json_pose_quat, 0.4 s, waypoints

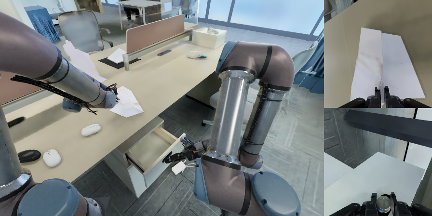R 308 -33 121, -5 89 -45, -42 39 82, 25. L 606 268 332, 44 -38 -81, -47 67 -57, 9. Camera -145 -2 912, 75 -1 -66, -3 -100 -2
{"right": {"position": [0.308, -0.033, 0.121], "rotation": [0.093, -0.194, 0.828, 0.518], "gripper": 0.025}, "left": {"position": [0.606, 0.268, 0.332], "rotation": [0.153, -0.307, 0.901, -0.265], "gripper": 0.009}}

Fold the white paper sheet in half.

{"right": {"position": [0.289, -0.053, 0.121], "rotation": [0.094, -0.195, 0.828, 0.517], "gripper": 0.000}, "left": {"position": [0.595, 0.290, 0.273], "rotation": [0.111, -0.339, 0.891, -0.281], "gripper": 0.000}}
